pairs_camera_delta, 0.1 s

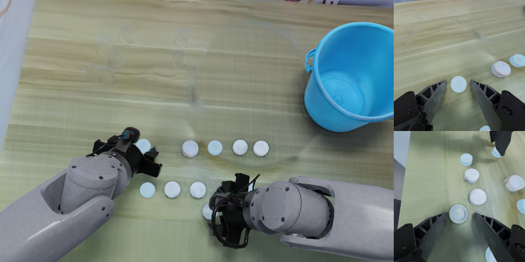R 35 166 832, -49 15 86, 20 -94 28, 54. L -121 35 868, 20 -27 94, 93 35 -10, 50. Camera 862, 1 -28 -96

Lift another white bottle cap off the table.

R: position x=+0 y=+3 z=+2 rotation rx=+0.0 ry=-0.1 rz=-0.4 grip=-42 | L: position x=+0 y=-1 z=-5 rotation rx=+0.2 ry=+0.0 rz=+0.2 grip=+5
